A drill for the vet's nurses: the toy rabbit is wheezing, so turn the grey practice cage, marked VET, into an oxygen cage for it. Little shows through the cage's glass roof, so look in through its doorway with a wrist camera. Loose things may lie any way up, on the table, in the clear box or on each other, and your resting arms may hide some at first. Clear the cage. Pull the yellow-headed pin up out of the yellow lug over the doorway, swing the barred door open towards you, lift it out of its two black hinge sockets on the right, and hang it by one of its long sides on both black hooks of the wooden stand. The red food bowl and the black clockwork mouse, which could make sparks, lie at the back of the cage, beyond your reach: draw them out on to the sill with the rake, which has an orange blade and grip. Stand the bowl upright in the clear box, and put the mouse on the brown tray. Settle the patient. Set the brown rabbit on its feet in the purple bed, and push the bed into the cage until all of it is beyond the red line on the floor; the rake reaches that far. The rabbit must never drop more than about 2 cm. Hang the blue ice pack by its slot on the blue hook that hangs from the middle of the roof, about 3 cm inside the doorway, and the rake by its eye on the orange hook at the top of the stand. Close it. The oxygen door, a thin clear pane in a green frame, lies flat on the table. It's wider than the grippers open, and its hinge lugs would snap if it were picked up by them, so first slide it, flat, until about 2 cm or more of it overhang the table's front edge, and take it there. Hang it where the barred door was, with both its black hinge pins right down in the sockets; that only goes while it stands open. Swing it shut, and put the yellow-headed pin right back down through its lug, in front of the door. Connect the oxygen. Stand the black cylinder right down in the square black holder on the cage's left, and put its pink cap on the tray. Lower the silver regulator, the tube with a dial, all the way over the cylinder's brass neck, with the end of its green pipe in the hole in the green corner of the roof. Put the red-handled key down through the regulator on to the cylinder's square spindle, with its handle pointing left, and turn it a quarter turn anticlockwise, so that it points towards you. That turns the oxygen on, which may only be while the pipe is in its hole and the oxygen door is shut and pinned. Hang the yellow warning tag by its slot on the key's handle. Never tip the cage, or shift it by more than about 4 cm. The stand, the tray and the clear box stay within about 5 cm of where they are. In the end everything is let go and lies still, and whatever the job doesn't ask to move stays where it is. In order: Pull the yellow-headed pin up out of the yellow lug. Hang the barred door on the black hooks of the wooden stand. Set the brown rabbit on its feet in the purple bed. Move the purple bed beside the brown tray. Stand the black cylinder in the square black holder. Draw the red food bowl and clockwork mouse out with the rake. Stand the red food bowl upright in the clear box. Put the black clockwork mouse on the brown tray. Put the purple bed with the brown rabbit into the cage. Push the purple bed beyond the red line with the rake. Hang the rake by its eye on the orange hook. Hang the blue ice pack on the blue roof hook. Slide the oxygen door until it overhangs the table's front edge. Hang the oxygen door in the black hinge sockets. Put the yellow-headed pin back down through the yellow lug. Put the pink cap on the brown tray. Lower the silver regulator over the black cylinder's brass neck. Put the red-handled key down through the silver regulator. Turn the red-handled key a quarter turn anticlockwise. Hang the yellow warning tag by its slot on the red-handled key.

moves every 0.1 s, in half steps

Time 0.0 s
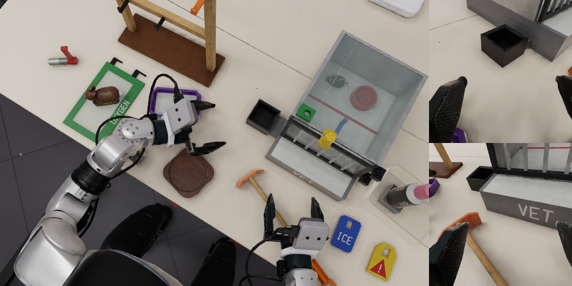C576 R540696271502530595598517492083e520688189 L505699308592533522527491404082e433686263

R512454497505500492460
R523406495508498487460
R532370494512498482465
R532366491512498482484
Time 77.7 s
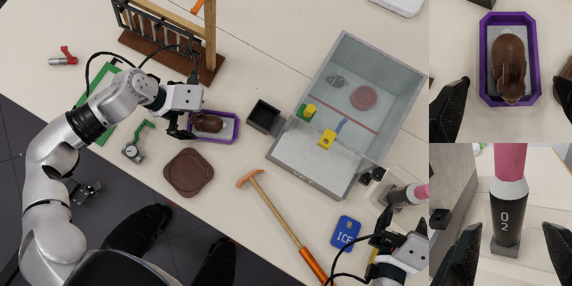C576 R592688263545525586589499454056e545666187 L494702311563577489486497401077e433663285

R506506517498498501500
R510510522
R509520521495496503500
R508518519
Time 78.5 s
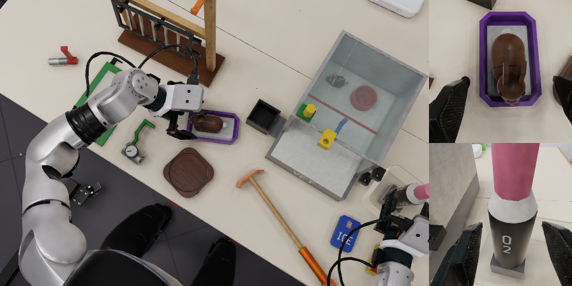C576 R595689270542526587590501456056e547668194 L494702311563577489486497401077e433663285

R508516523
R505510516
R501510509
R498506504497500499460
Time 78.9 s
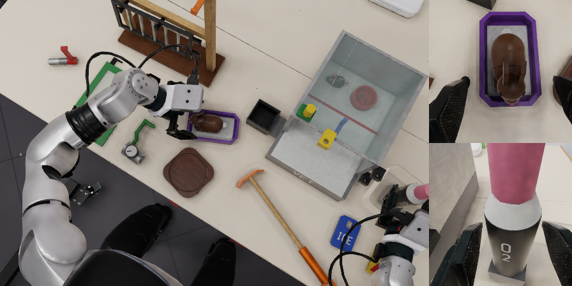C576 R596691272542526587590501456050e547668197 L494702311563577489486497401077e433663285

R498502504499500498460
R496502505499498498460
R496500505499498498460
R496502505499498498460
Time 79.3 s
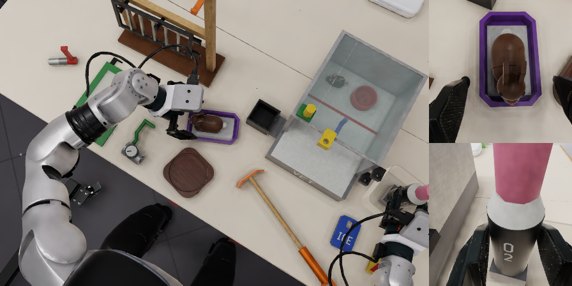C576 R596691272542526587590501456041e547668197 L494702311563577489486497401077e433663285

R496502505499498498460
R496480505
R496460505
R497440507
R499424510506500498490
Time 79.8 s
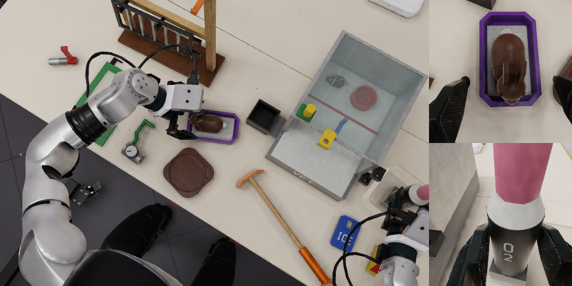C576 R596687271542530586590500456041e548665196 L494702311563577489486497401077e433663285

R501420509508500497490
R499418510508498497490
R499438510507498496490
R499458510507500496490
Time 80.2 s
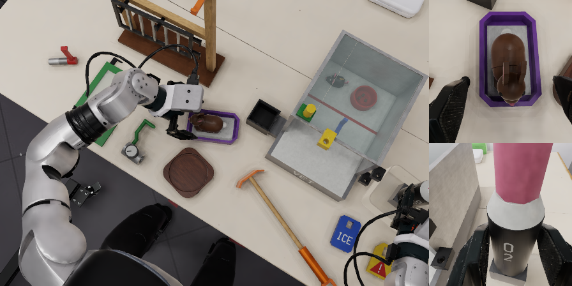C576 R596679272541530586590500456041e550661195 L494702311563577489486497401077e433663285

R498476508505500497490
R503476508507500496490
R503476508507500496490
R503476508507500496490
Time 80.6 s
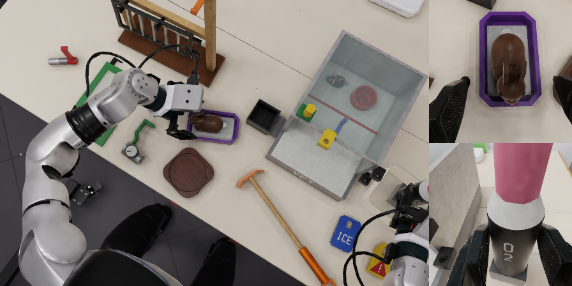C576 R595679272541531586590500456041e550661195 L494702311563577489486497401077e433663285

R504476507507500496490
R503476508507498496490
R503474508507498496490
R504476507507500496490
R504476507507500496490
R504476507507500496490
R504476507507500496490
R504476507507500496490
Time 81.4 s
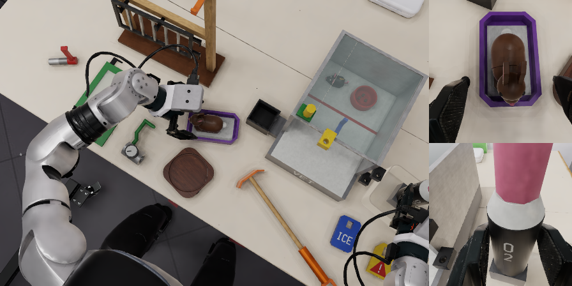C576 R596679272541531586590501456041e550661195 L494702311563577489486497401077e433663285

R503476508507500496490
R503480505507500496490
R502482503505500497490
R502482503505500497490
R502484503505500497490
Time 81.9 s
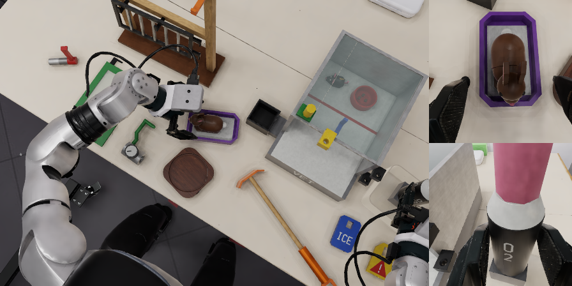C576 R596678272542530586590501456041e550661195 L494702311563577489486497401077e433663285

R501484504505500497490
R501484504
R501484504
R501486504
R501486504
R502488503
R502488503
R483478497501498494490 L499494498501498494500
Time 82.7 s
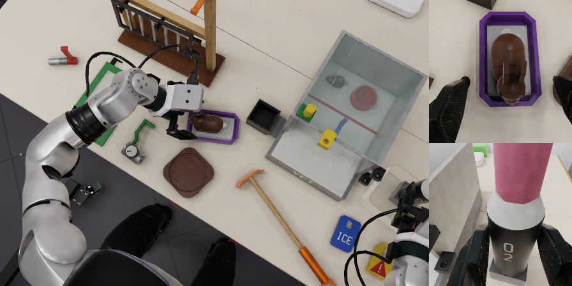C576 R596677272542529586590500456041e550660194 L494702311563577489486497401077e433664285

R463468488498498489490 L497488499501494487500
R447458485496496486490 L499480498501494480500
R442456488498494487490 L503474501502494477500
R437450488498494487490 L503470501502492475500
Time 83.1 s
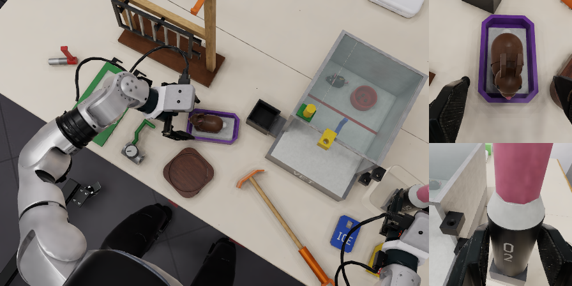C576 R588673268542530585590492458041e549656188 L492700310570571492491498400077e429665282

R432448484497494485490 L503468501503492472500
R427444483496494483490 L500466500504492469500
R451456491500494488490 L503472501505496478500
R448458501505494492490 L503472501503494479500
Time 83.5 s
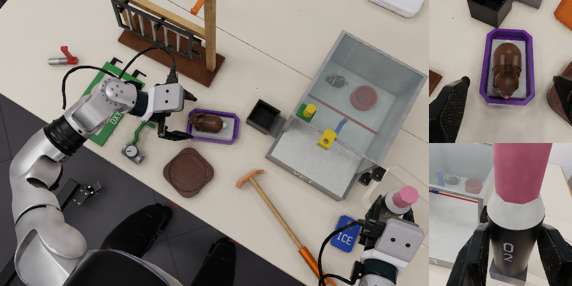C576 R576666266541530586591484463041e547651182 L492697310580560496495499400077e424668279

R443466501506494494490 L501470502504492476500
R423470500504492495490 L497470499501490473500
R423476510509490499490 L500464500504492469500
R422482520512490504490 L500464500503492467500
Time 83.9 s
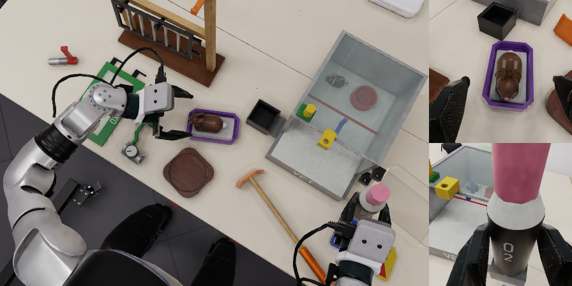C576 R563662267536527590593483468041e546650181 L490693310588548501502500400077e421670275

R424494526513490508490 L500464500503492467500
R452502517507494507490 L503472501503494479500
R454512521509494511490 L502472499503494479500
R452514529512492514490 L501474497502494477500
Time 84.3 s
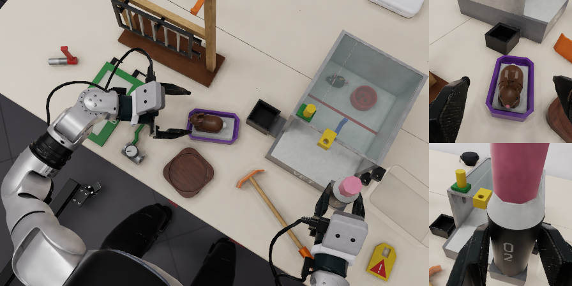C576 R552660272529522593596489473041e548652184 L490690311593536506507500400077e419672272

R433514539518488517490 L498472497500492471500
R457518526509494511490e504546531 L501476497501496480500
R454522525508492512490 L501484497502498489500
R449518531509490511490 L502492496
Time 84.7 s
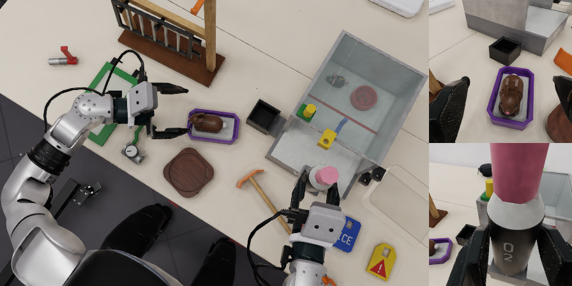C576 R543661277522516596598500478041e549660190 L489687311596527510510500400077e418674269

R430516543516486513490 L502498496
R452516529510492508490 L502498496
R456518531506494506490 L502500496
R452516541509494506490 L502500496
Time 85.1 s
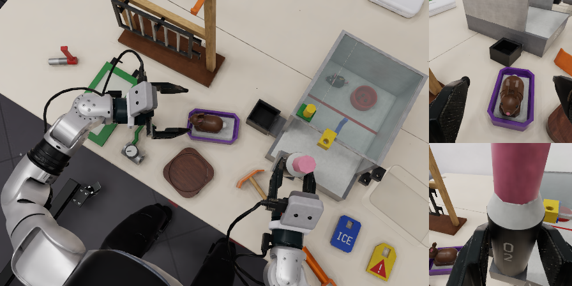C576 R534663284515510598598508484041e547669198 L489686311596527510510501400077e418674269

R432514554512488511490 L502500496
R458516535506494506490 L502500496
R471516543500500500490 L501500494
R477514560497504499490 L502500496
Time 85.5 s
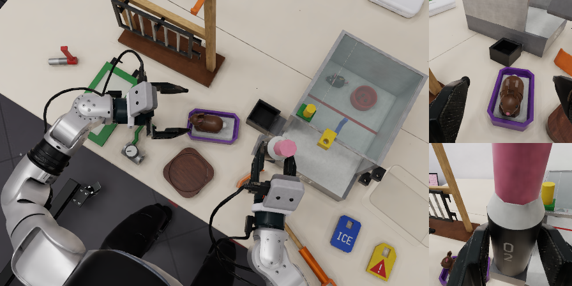C576 R527665292513507599598513487041e544674208 L489686311596527510510501400077e418674269

R469516577494504502490 L502500496
R485524569488510496490 L502500496
R499524560483512492490 L502498496
R508520557482514490490 L502500496
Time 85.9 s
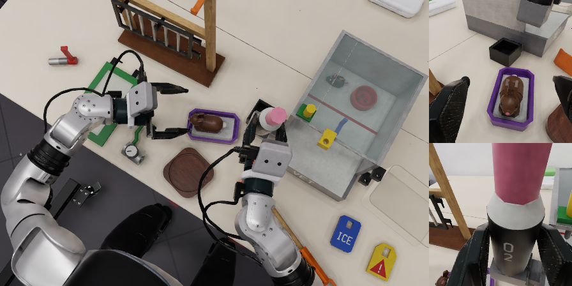C576 R526667304519513597597511480041e540675222 L489686311596527510510501400077e418674269

R510516556483512492490 L502500496
R505520552483510492490
R506522546483510492490
R504520543486510493490
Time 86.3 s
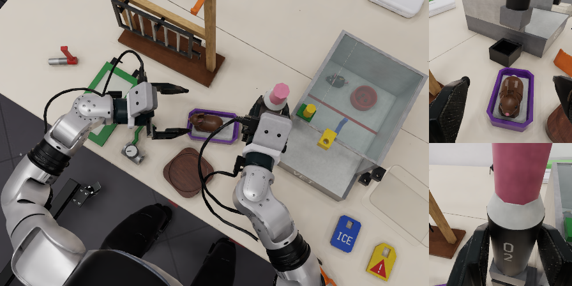C576 R529670312527522594596505472041e537672231 L490686311596526510510501400077e418674269

R502516539488508493490
R499510532492506491490
R496512519496502493490
R490512511500498493490
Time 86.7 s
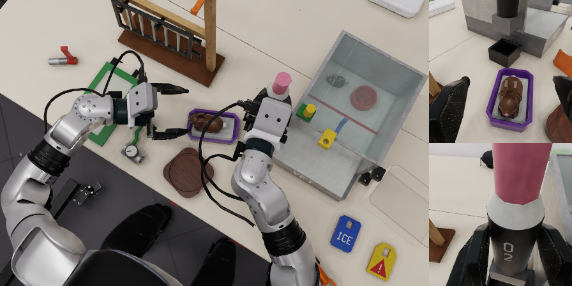C576 R531674316532527591594502467041e535670235 L490686311596526510510501400077e418674269

R488510508502496496490
R488508508
R487510506
R489510505
